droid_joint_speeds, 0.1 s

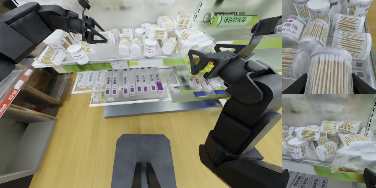R joints -8 12 -3 -143 -25 1 63, 479 -184 129, 95 29 -7, 29 -96 1, 99. L joints 76 -41 -69 51 73 -70 -30, 680 208 72, 20 -84 -51, -98 -21 -3, 57. Torso joints 37. Base. Camera 218 24 295, 50 0 -87, 0 -100 0

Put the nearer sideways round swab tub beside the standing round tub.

[0.00, 0.00, 0.00, 0.00, 0.00, 0.00, 0.00, 0.01, -0.01, -0.57, -0.01, 0.95, 0.23, 1.05, -0.10, 0.84, 0.000, 0.000, 0.000, -0.01]
